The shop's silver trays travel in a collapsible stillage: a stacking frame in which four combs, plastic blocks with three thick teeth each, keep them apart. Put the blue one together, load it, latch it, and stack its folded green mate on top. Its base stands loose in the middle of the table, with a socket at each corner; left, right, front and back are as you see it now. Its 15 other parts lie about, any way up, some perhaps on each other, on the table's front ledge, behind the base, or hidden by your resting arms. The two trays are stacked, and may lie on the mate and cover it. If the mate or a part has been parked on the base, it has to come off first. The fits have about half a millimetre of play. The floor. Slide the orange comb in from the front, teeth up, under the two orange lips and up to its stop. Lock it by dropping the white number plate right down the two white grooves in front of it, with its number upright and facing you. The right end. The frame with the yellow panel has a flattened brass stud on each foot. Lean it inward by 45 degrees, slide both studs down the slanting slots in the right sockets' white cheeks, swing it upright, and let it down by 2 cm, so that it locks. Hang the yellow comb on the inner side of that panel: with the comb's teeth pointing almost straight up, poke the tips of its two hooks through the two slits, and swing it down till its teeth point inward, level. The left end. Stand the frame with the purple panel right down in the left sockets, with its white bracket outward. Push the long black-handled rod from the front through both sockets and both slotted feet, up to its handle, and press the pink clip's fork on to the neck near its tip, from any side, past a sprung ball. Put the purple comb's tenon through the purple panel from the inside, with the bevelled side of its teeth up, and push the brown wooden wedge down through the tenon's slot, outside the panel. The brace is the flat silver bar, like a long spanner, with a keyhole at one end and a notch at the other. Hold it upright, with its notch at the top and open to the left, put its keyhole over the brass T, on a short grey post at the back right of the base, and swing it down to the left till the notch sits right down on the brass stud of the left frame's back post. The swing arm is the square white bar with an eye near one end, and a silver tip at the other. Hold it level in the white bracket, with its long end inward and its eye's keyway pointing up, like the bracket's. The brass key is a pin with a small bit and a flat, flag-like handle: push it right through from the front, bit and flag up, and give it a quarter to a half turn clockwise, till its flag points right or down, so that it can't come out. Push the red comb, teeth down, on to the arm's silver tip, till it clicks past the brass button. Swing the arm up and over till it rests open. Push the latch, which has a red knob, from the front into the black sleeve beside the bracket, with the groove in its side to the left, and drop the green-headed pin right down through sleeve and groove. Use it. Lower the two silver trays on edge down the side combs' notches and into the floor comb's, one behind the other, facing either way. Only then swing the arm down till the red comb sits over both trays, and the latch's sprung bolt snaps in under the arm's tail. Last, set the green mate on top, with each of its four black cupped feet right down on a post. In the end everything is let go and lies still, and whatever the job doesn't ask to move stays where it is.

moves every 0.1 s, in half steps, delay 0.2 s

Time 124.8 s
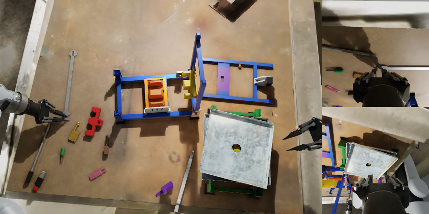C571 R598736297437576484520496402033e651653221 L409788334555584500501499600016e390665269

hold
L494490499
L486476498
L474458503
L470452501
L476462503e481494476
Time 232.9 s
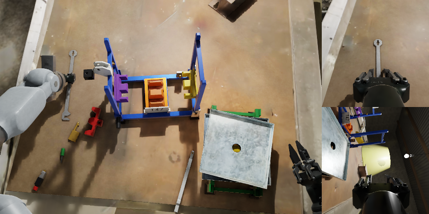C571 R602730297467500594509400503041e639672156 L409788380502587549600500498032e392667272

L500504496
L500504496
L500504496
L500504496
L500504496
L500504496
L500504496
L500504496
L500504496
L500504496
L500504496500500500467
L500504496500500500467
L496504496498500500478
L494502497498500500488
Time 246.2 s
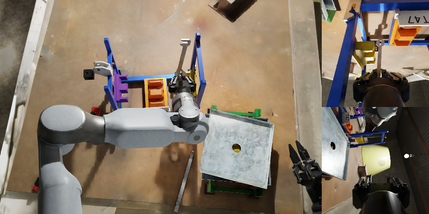C571 R602730297467500594509400503041e639672156 L517751369496554584400501495013e436684295

L499492506
L498492504
L498492504
L498492504
L498492504
L498492504
L498494504
L500496502
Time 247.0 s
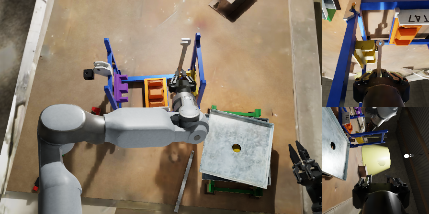C571 R602730297467500594509400503041e639672156 L517751369496554584400501495013e436683295

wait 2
L503496508500500498490
L507496511501500494490
L510494513501500492490
L508496513501500492490
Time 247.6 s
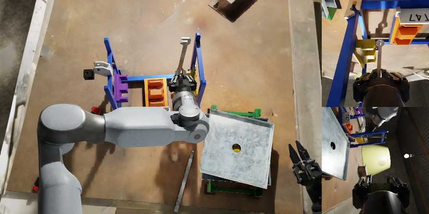C571 R602730297467500594509400503041e639672156 L518750369496554584400501495013e436683295

L503498512501500494490e500488504
L499500506e502488504
L496498504
hold
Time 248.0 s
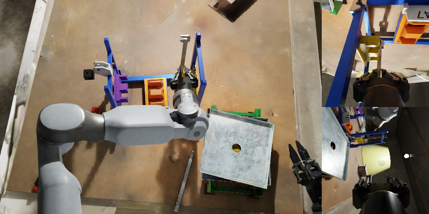C571 R602730297467500594509400503041e639672156 L520750372500554584400507495013e436682295

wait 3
L498500504502500500490
L499500508504498500490
L499502510504498500490
L501500510506500501490
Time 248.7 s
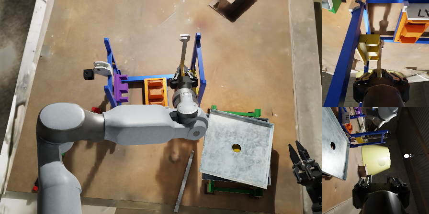C571 R602730297467500594509400503041e639672156 L519749372500553585400507495013e436682295

L499500508
L499500508504500500490e506488503
L501500506e504488504
hold
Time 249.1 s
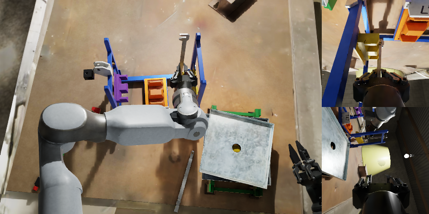C571 R602730297467500594509400503041e639672156 L519750374499550587400507495013e437682295

hold
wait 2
L498498498504500498490
L494498497506500495490
L485500496504500483490
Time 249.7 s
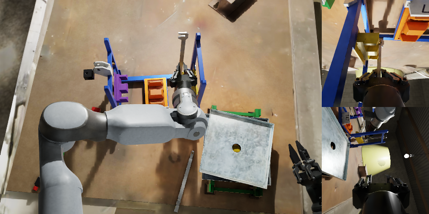C571 R602730297467500594509400503041e639672156 L519750375499549587400507495013e437681296

L475502497503500473490
L473504495503500470490
L473504493503500470490
L475506493503500470490e432550453
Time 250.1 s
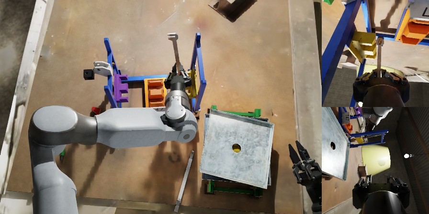C571 R602730297467500594509400503041e639672156 L515750374505546589402521495013e429684293

L475508495502500468490e436560447
L475512495500500468490
L475512495500500468490
L477514495500500468490e453552441
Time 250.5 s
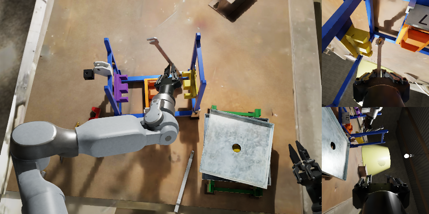C571 R602730297467500594509400503041e639672156 L510752374515541590410542496013e417692284

L479514492501500470490e458560434
L479516492501500470490
L481516494501500470490
L492510497500500484490
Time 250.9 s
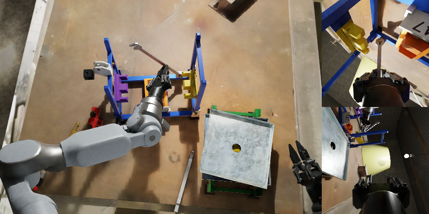C571 R602730297467500594509400503041e639672156 L505754374523537590420560496013e408700274

L494508497500500486490e491544457
L492510497502500482490e490552445
L489514495502500482490
L496508496499502490490
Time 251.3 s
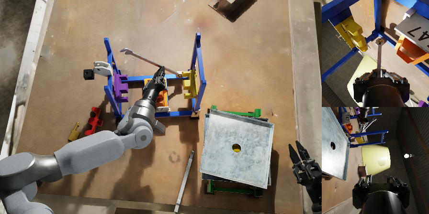C571 R602730297467500594509400503041e639672156 L502757373529531591432573497013e404707265

L498508496499502490490
L496510496500502486490e499536460
L494512497500500486490e502544451
L496510496500500486490
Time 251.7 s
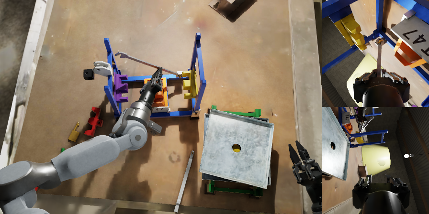C571 R602730297467500594509400503041e639672156 L501758373532528591439579497013e403712260

L498506498499500492490
L498506498
L500506498
L500506498
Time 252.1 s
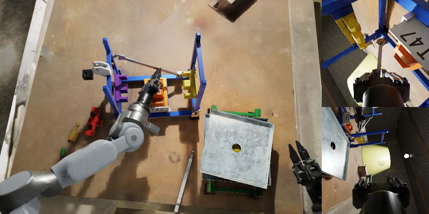C571 R602730297467500594509400503041e639672156 L500759373534524591445583498013e403717254

L500506498
L500506498
L500506498
L500506496
L500504496
L500504498
L500504498
L500504498
L500504498
L498504496502498496490
L496502496503494494490
L496504498502496496490
Le509526473
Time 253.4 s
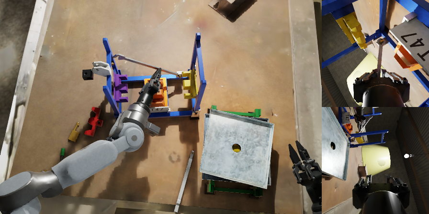C571 R602730297467500594509400503041e639672156 L500759373534524591446584498013e403717253

L500496502500502498490e510528469
hold
L500496502502502496490
L502496502
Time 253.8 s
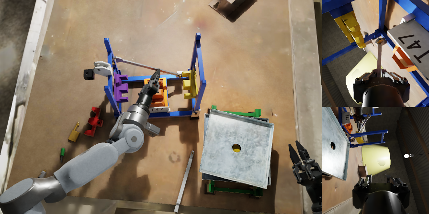C571 R602730297467500594509400503041e639672156 L499761373532524592448585497013e405722249

L500496502501502494490e508518479
L498498500501502492490e511524473
L498500500503500490490
L498500502503500490490
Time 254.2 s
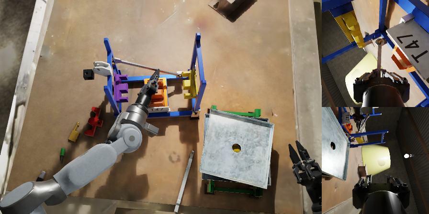C571 R602730297467500594509400503041e639672156 L499761373534523591450587497013e405723247

L498500502503500490490
L498500500503500492490
Le510514485
Le509512487
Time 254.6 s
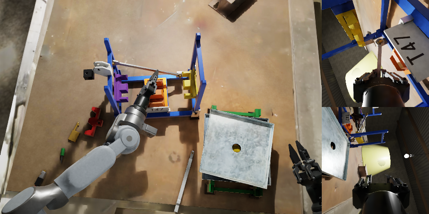C571 R602730297467500594509400503041e639672156 L498763373536519591457590497013e407726243

hold
hold
hold
L500498502500500500520
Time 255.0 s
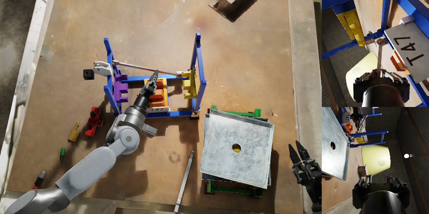C571 R602730297467500594509400503041e639672156 L498763373536519592459591498013e408728241

L500500502500500500520
L500498502502500500517
L500496502502500500505
hold
L498496500
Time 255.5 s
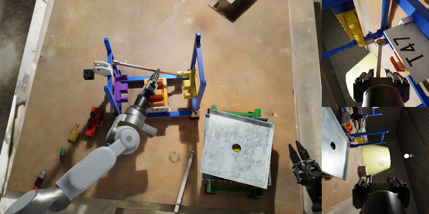C571 R602730297467500594509400503041e639672156 L498763373536519591459591498032e408728241

L498496500
L494492487
L489488475
L481486460
L478482450
L483484458e479498458
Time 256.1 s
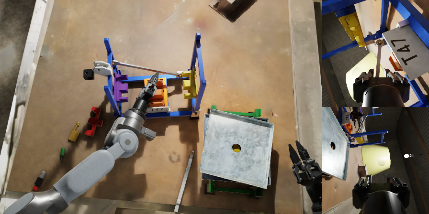C571 R602730297467500594509400503041e639672156 L497763370536519591459591497032e406727239

L491484473e492506463
L497488488
L502492498
L500494502
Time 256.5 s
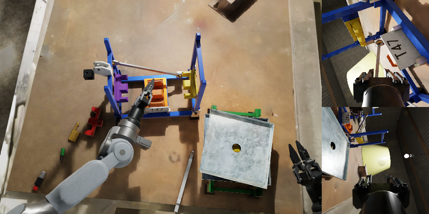C571 R602730297467500594509400503041e639672156 L493761362536519592458591497032e402727232

L500494502
L500494502
L500494500
L500496500
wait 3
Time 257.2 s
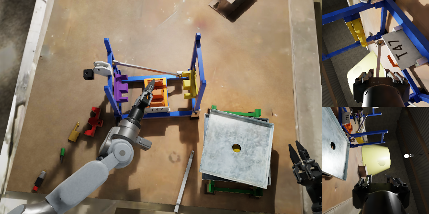C571 R602730297467500594509400503041e639672156 L493761362536518592459591498032e401726231

L506492495496504504500
L513486490493508507500
L532470480485514514500
L547466470478520521500
L562452459475528525500
L565456450469530530500
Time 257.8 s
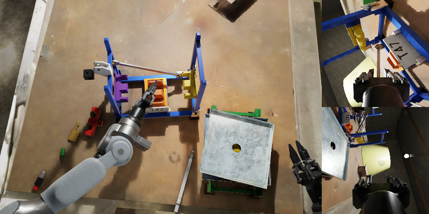C571 R602730297467500594509400503041e639672156 L497759358540531586450586492032e399722235

L564462440469532532500
L559472435469532530500
L549488422469532530500
L543494417469532530500
